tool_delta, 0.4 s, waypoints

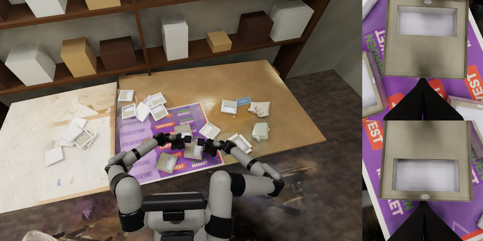R 120 1159 521, -51 86 7, 15 1 99, 0. L -16 1154 548, 51 86 -7, -13 0 -99, 0. Camera 1212, -2 83 55, 100 3 0

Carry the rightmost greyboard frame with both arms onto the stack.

R549474527497501504500 L468525477497503506500
